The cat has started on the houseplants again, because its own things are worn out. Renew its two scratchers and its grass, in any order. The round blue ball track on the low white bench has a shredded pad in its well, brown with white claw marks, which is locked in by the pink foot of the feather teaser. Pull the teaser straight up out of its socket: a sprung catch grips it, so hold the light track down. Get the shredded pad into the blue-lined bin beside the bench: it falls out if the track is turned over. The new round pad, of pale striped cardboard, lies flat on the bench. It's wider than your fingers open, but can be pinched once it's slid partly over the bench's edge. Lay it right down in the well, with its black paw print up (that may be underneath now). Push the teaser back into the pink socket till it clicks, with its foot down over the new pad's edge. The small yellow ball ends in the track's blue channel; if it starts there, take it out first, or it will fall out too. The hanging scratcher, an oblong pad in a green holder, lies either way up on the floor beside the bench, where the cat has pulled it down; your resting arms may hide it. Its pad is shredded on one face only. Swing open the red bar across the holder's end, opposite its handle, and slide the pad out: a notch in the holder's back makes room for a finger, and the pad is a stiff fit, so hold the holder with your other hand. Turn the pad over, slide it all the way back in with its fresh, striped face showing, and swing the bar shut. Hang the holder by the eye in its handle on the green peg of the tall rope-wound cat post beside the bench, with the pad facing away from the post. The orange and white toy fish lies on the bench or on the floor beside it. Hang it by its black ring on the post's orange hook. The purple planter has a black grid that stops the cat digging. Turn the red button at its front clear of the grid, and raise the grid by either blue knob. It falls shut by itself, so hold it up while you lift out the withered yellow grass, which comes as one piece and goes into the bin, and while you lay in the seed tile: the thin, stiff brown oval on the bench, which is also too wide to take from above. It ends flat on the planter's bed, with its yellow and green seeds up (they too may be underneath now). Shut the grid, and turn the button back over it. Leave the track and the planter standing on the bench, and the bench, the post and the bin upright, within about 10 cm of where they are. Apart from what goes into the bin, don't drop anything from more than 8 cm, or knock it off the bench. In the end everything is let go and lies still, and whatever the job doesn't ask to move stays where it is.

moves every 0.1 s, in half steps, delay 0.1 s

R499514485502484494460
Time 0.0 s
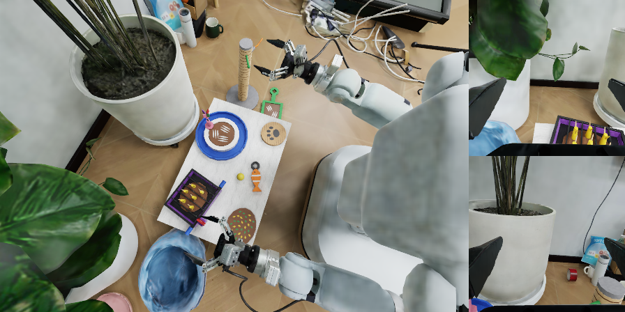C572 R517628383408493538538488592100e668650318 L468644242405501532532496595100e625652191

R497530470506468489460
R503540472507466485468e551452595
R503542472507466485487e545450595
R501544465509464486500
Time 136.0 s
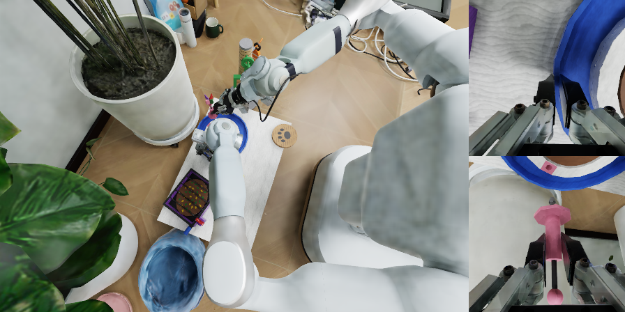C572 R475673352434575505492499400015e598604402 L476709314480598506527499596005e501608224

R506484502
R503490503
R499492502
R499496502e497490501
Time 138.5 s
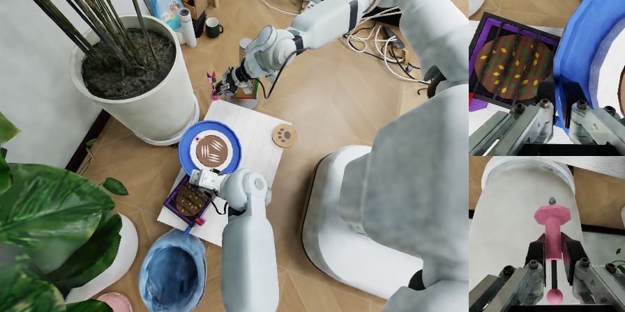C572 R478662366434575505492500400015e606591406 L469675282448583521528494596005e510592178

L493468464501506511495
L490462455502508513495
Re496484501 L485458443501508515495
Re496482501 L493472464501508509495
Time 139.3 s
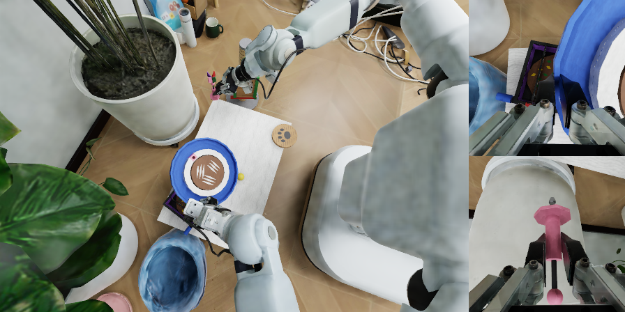C572 R478662366434575506491500400015e606588406 L464665262438574526538499593005e527586156

L486476460495508509495
L482470452494512511495
Re496486501 L474466437494510513495
Re494484500 L482476458495506509495
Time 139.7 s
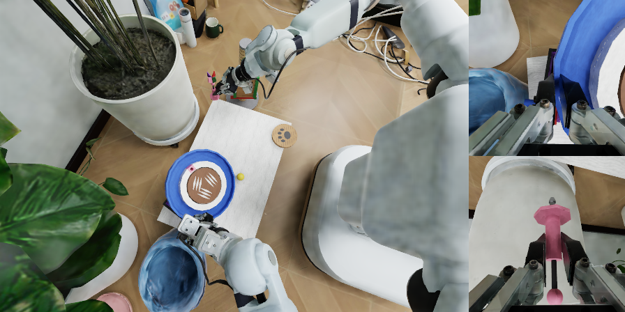C572 R478662366434575505491500400015e606588406 L460660250434570529545506589005e540584147

L479478460492508510495
L474474451489514513495
L468472437487510515495
L478478457492506510495
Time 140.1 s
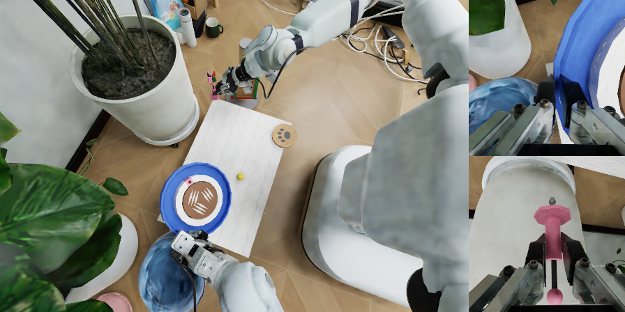C572 R478662366434575506491500400015e605586407 L455656240431566529551516584005e550582142

L475480460491508510495
L467476452483512513495
Re496488501 L459470438482510515495
Re494486500 L458470442480512515495
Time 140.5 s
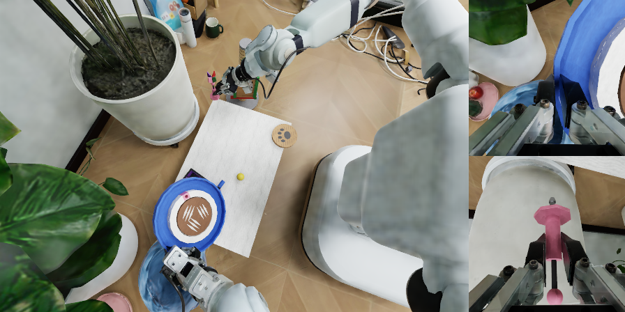C572 R478662366434575506491500400015e605586407 L450653229428564528556528578005e557582139

L456472441478512516495
L460476453483508513495
L460476455480506515495
L452474453475510517495
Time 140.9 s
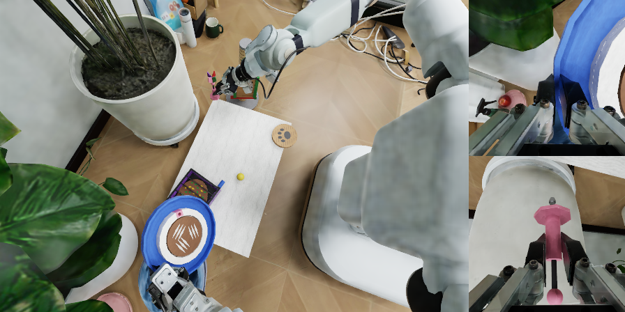C572 R478662366434575506491500400015e605585407 L442649218424561525558545568005e561582138

L464480463481508513495
L462480462479506512495
L452476461474508517495
L464482474483504513495
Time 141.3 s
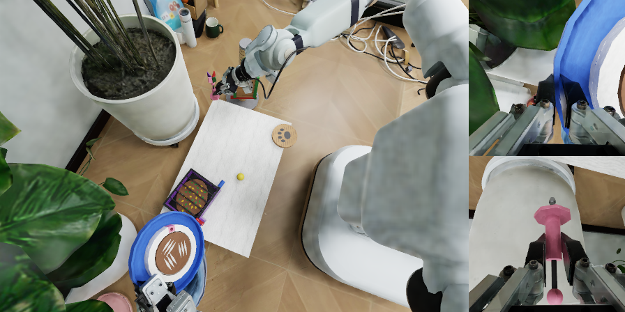C572 R478662366434575506491500400015e605584407 L434646208420557519557562554005e561582138

Re496488501 L465484478481506513495
Re496486501 L450478471471508518495
L442476464468506521495
L443478469468506521495
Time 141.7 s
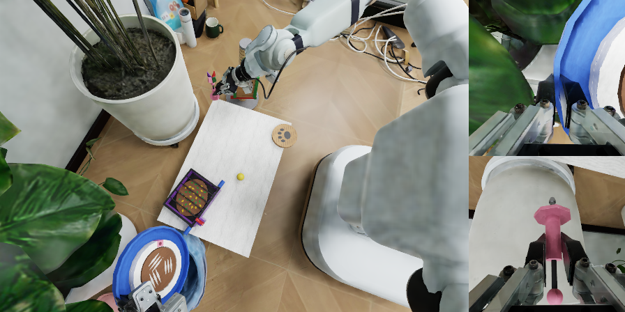C572 R478662366434575506491500400015e604583407 L425643201414550513551577539005e558582139

L444480473469506519495
L444480473470504522495
L470478484474502527495
L498480493479502531495
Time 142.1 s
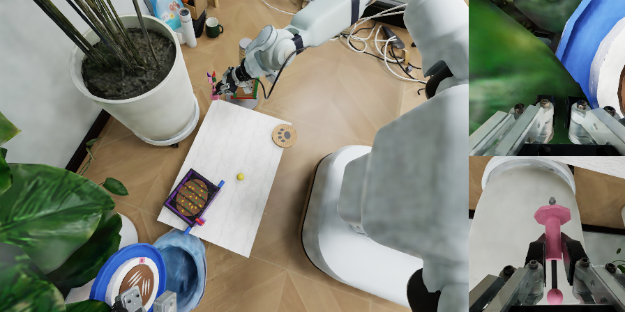C572 R478662366434575506491500400015e604583407 L414638195407537506538591518005e554582140

L533482509487502534495
L552480515492500537495
L563488520493502535495
L565494521493502535495
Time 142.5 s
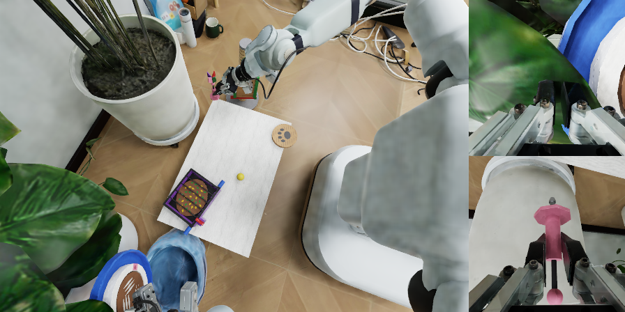C572 R478662366434575506491500400015e604583407 L420633195401512503512599508005e554582140

Re496488501 L563498519492502537495
Re496488501 L562504522493502535495
L556510516494502532495
L546512513495502528495e477540512
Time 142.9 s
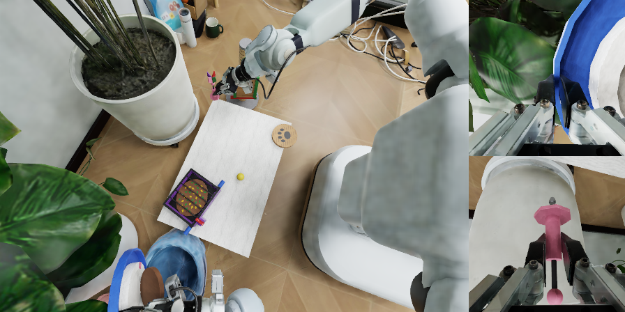C572 R478662366434575506491500400015e604581407 L433631197401484504484599503005e550585142

L535510509495500522495e486542510
L520500504498498514495
L515498507498500512495
L516494507499500515495
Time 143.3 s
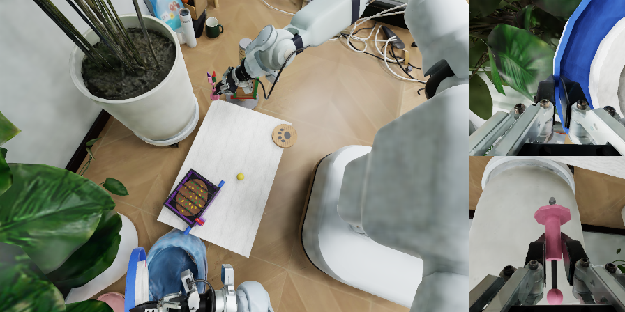C572 R478662366434575506491500400015e604581407 L439633199404471504471596500005e547591144

L516502507498500512495
L515502507499500510495
L513500504499500510495
L513498506499502510495
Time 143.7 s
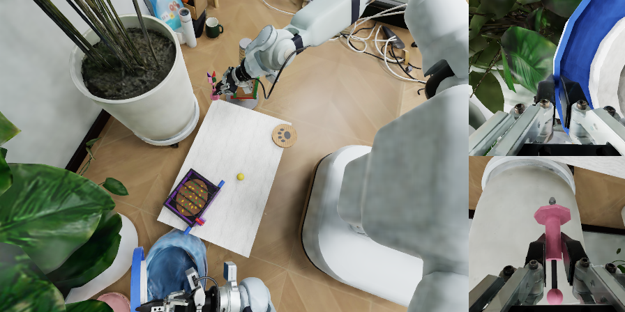C572 R478662366434575506491500400015e604581407 L443634199407464504464593499005e545594145

L513500506499500510495
L509498505499500508495e513528498
L504494501
Re496490499 L499492502
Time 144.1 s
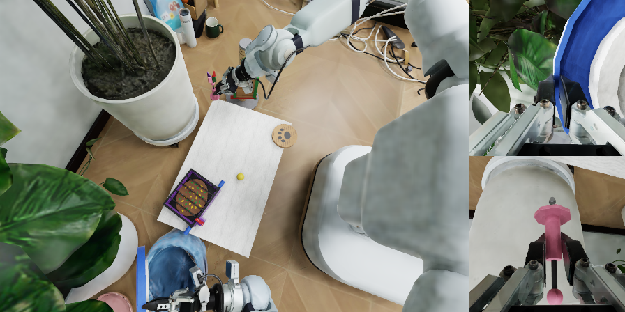C572 R478662366434575506491500400015e604581407 L445635200409459505459591498005e545598146

Re496490499 L499492504
L499492504
L499492504
L498492506
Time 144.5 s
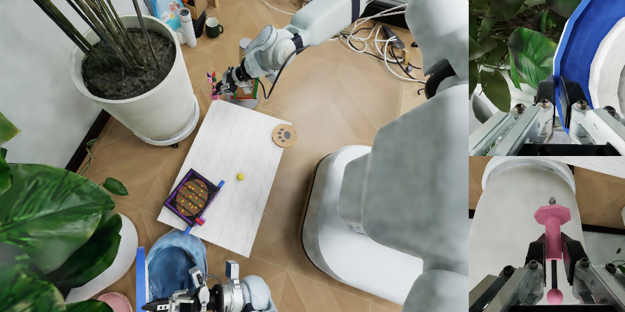C572 R478662366434575506491500400015e603580407 L445635200409459505459591498005e546599146

L498492506
L499494504
L499494504
L499494504
L499494502
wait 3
L504454482506496496495
L505410464511494491495
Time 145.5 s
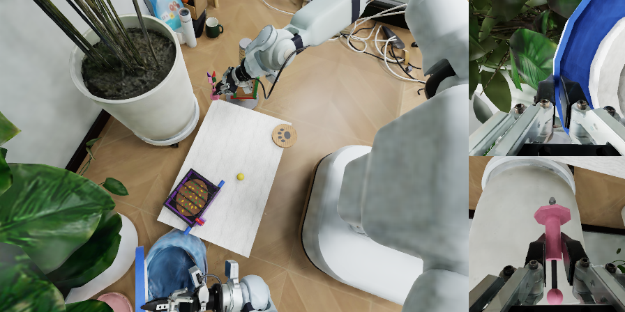C572 R478662366434575506491500400015e603580407 L445633199409459504459591499005e547597145

L507384460516492489495
L510386463521490486495
L516388471525490483495
L519390475527488481495
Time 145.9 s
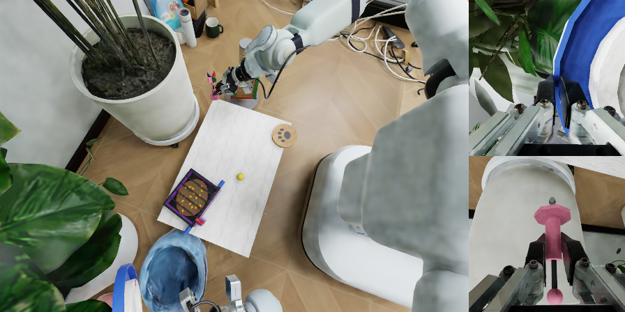C572 R478662366434575506491500400015e603580407 L446612189405470492469595507005e558580139

L520404485528488480495
L520418496530490480495
L521438507530490480495e517414514
L520454517526490479495e496396526
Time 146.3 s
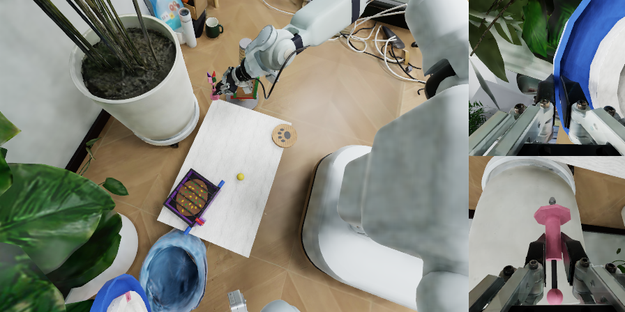C572 R478662366434575506491500400015e603580407 L450597184403489477483595525005e571565137

L519472531526492477495e486402531
L520476542525494481495
L520494542524492478495
L519504544524492478495e477442531
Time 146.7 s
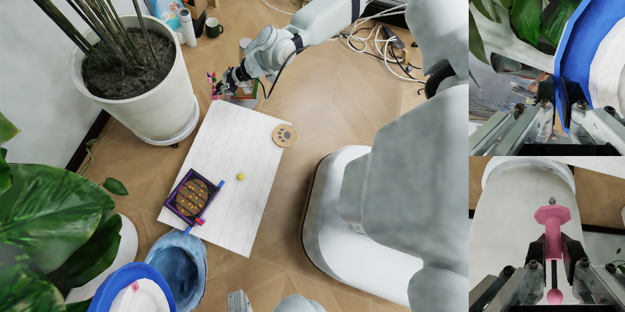C572 R478662366434575506491500400015e603580407 L454594188406513469498590543005e569549142

L518514554526494479495
L517524558526494477495
L516532560525494476495e460452538
L512534559521494480495e463426555
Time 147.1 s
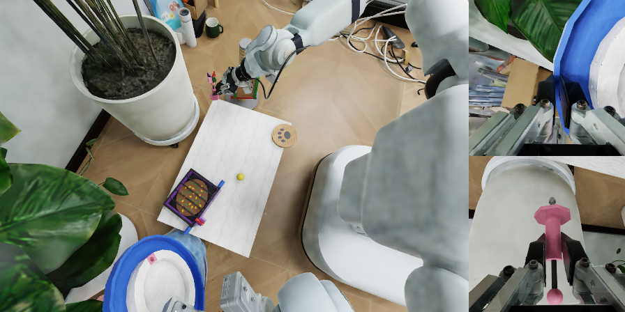C572 R478662366434575506491500400015e603580407 L459599197412533467509581559005e564543146

L507526544515498486495
L509532543513498485495
L514542549516496482495e476434562
L512544552516496482495e477426570
